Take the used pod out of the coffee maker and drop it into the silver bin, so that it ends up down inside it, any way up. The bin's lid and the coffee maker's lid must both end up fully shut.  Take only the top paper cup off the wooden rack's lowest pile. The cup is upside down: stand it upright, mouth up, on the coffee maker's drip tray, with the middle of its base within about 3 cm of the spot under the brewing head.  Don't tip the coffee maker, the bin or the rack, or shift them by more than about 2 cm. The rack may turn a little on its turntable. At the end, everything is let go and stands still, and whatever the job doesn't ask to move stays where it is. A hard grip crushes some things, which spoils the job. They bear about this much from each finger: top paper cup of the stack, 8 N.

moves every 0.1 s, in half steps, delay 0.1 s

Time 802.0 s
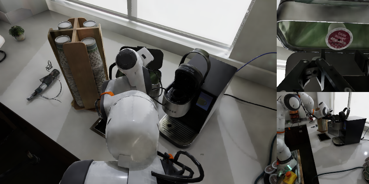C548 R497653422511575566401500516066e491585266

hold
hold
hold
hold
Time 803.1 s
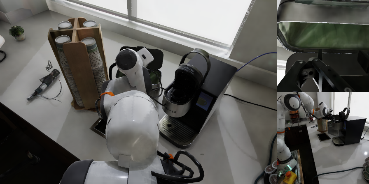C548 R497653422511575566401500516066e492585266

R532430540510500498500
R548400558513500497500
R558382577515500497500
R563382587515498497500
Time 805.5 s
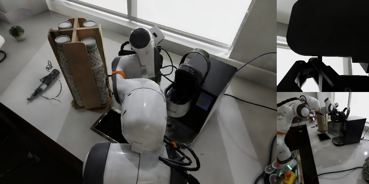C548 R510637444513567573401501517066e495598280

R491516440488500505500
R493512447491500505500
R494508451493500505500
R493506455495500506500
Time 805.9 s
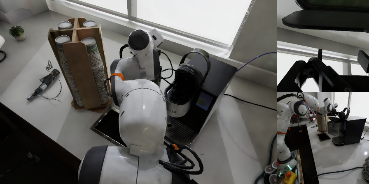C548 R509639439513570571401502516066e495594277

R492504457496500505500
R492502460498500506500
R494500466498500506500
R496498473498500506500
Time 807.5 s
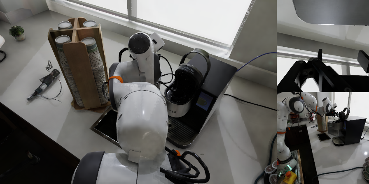C548 R508640433511571569401500516066e495589271

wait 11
R486468470504490498489
R471438439510480498489
R453424398497472500491
R444426359483466499500
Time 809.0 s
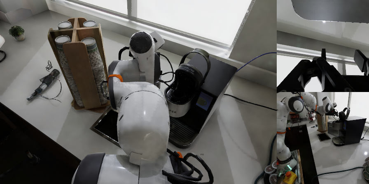C548 R505634430505569572400498508054e495586267

R428446337470460501500
R416464330463452503500
R403482342470444511500
R397490358478440520500
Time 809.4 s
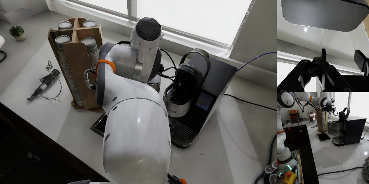C548 R491625410484579559402492484054e492578254

R398494388495440527500
R403492413509440533500
R414486441523446535500
R425482458533452535500
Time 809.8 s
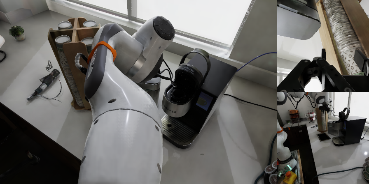C548 R473621397450572549416475452054e489574247

R441472480543460536500
R455468491550466534500
R475462505555474534500
R488460514561480533500
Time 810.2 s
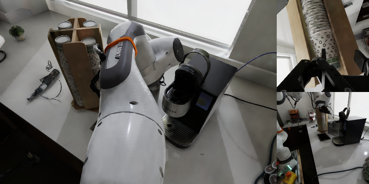C548 R462615396427546551435474429054e490574246

R508458525564488533500
R521458531565494531500
R514468546562498529500
R501474555558500525500
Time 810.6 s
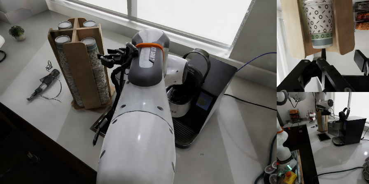C548 R462606401418512556443490419054e493576249

R473494561538500517500
R454506564521500510500
R464510548506500505500
R482510537
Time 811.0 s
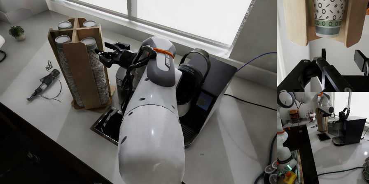C548 R457604406417497555445500417054e497579254

R502510525498506499500
R513512519497508497500
R513514516495508496500
R508514512496506499500
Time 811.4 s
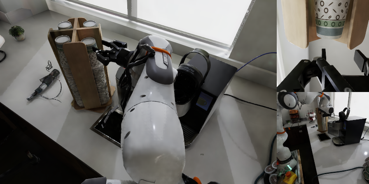C548 R455604409417495555444501417054e498580257

R502512507
R500508503
R499504502
hold
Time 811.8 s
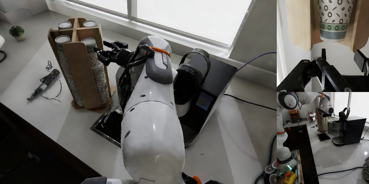C548 R455606410418497557443500418054e498581257

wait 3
R499500504
R495500509
R494502513
R491502516
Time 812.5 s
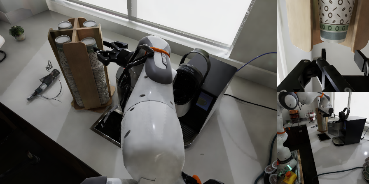C548 R455605411418496558442500418054e499581258

R492504519
R493504518
R497504513
R499504507
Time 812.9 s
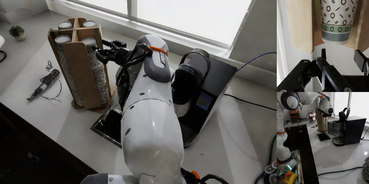C548 R453606413419496558442499418054e499582260

R502504504
R502504501
R502504501
R500504500
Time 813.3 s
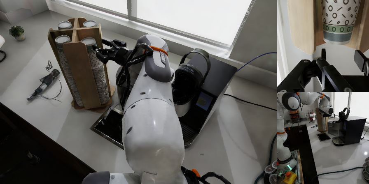C548 R454606414418495558442499418054e499582260

R498504499
hold
hold
hold
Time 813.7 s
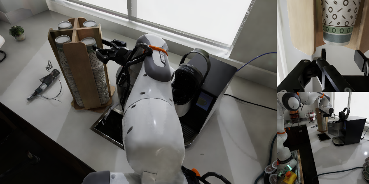C548 R454606414418496557443499418054e499583261

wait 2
R500500500500500500493
R500500500500500500493
R500500500500500500494
hold
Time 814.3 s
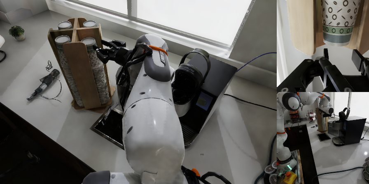C548 R454606414418497557443499418047e499583261

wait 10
R500500500500500500507
R500500500500500500507
R500500500500500500506
hold
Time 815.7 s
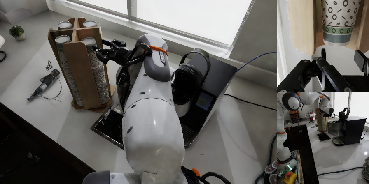C548 R454606414418497557443499418055e499583261

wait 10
R495500503
R491500508
R492500506
R491500508
R492500509
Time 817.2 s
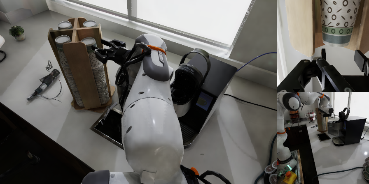C548 R452606414418497557443499418055e499583261

R491500511
R490500512
R490500512
R490500512
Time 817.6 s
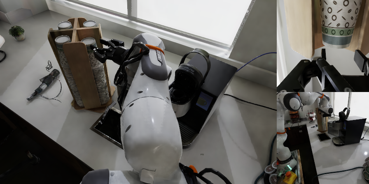C548 R451606415418497557443499418055e499583262

R491500511
R491500511
R491500511
R490500512
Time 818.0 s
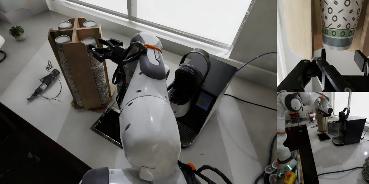C548 R449606416418497557443499418055e499584263

R487500512
R487500512
R486500514
R486500514
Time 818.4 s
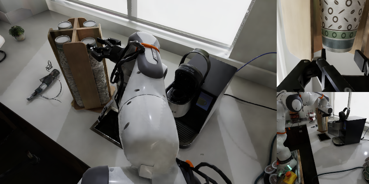C548 R447606418418497557443499418055e498585264

R490500512
R488500514
R487500512
R488498511
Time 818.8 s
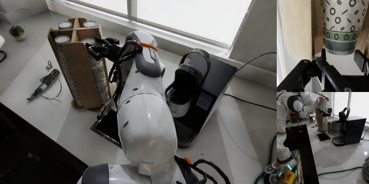C548 R445606419418497557443499418055e498586266

R487500512
R487500512
R488500511
R488500511
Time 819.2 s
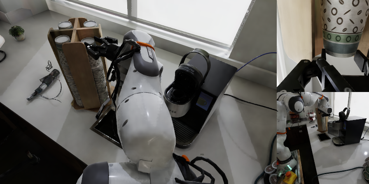C548 R443606420418497557443500418055e498586267

R487500512
R491500511
R492500509
R498500506
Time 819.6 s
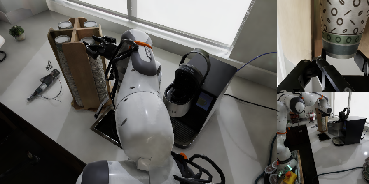C548 R442606421418497557443500418055e498587268

R499502504
hold
hold
hold
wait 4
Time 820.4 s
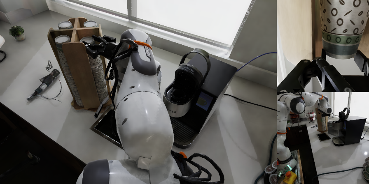C548 R442606422418496557443499418055e498588269

R500506500
R500510500
R500514500
R500518500
R500522500
R500526500
R500530500
R500534500
R498538499
R498542499
R500500500
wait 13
R500504500
R500510500
R500514500
R500518500
R500522500
R500526500
R500530500
R501534498
R500538500
R500542500
R500546500
R500550500
R500500500
hold
hold
hold
R501494498
R501486498
R503478497
R503470497
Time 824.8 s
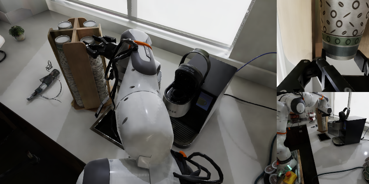C548 R442606423418497557443499418055e498588269

R504466495
R504462495
R502462494
R502460494
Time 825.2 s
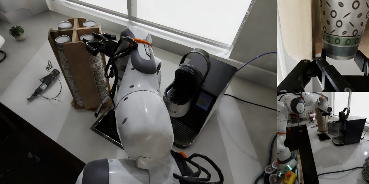C548 R442602423418496557443499418055e497588269

R501462493
R500462494
R500462494
R500464494
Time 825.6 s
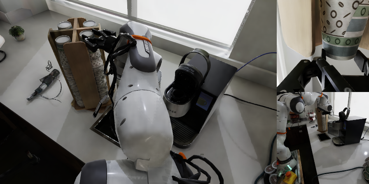C548 R442598423418496557443499418055e497587268

R500464494
R501464496
R501464496
R501464496
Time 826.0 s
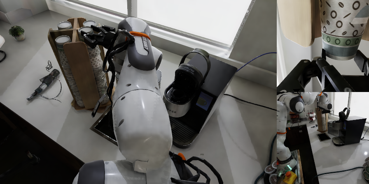C548 R442594423418496557443499418055e496587268

R502464494
R501464493
R501464493
R500466494
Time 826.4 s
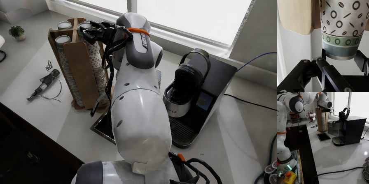C548 R442589423418496557443499418055e496586268

R501466496
R501466496
R501466496
R501466496
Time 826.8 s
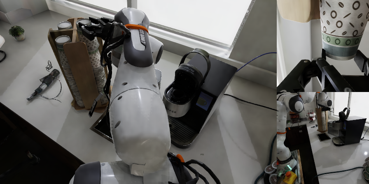C548 R442585423418496557443500418055e495586267

R501466496
R501466496
R501466496
R501466496
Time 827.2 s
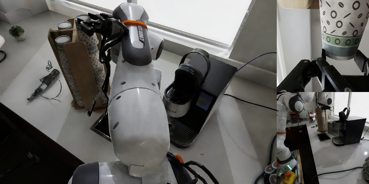C548 R442581423418496557443500418055e495586267

R501466496
R501466496
R503466497
R503466497
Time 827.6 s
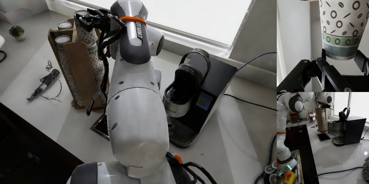C548 R442576423418496557443500418055e494586268

R503468497
R503468497
R503466497
R503464497
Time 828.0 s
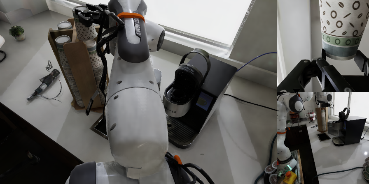C548 R442571423418497557443500418055e493586268

R496464502
R491464505
R477474515
R469484524
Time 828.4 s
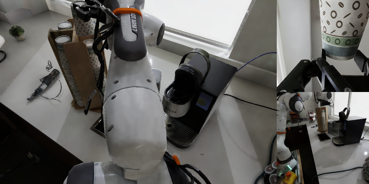C548 R441566423418498557443500418055e492587269

R463494532
R463498537
R468500538
R472498536
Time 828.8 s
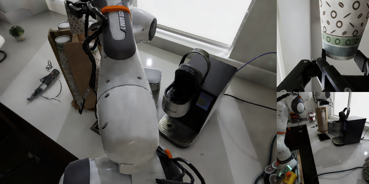C548 R434566426418499557443500418055e490589272

R480498530
R487502525
R493506520
R497508519
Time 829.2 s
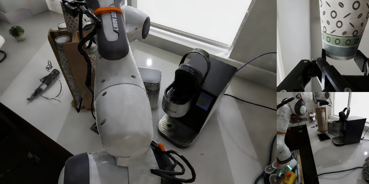C548 R430567429418498557443500418055e488592276

R501512514
R502516510
R504516508
R503510505
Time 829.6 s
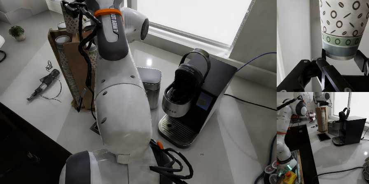C548 R430569430418498557443499418055e488594277

R503506505
R503504503
R503502503
R503502503
R503502503
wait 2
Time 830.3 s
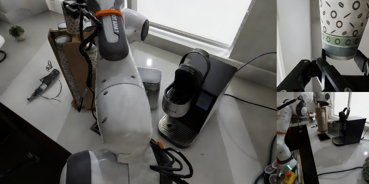C548 R430570431418498557443499418055e488594278

hold
R501496498
R501494498
R501496498
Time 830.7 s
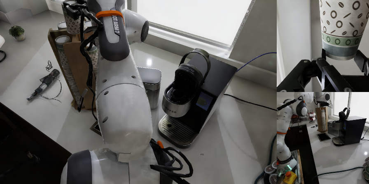C548 R430570431418497557443500418055e488594278

hold
hold
hold
hold
R500502500500498500516
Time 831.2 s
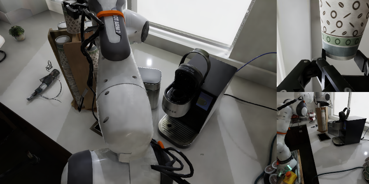C548 R430569431418496557443499418055e488594278

R500502500500498500516
R500502500500498500514
hold
hold
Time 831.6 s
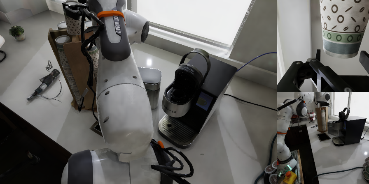C548 R431570431418497557443499418071e488594278

hold
hold
hold
hold
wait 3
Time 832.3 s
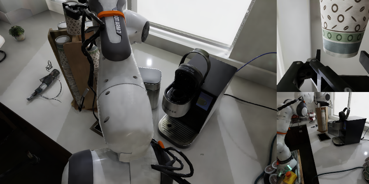C548 R430569431418496557443499418071e488595278

R501500498
R496514502502500501500
R492526504505500504500
R489534507505500507500
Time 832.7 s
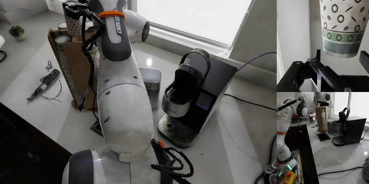C548 R430570431417495556444500417071e489595279

R493530505503500505500
R495528503502502507500
R494522500500502506500
R493522499502502504500
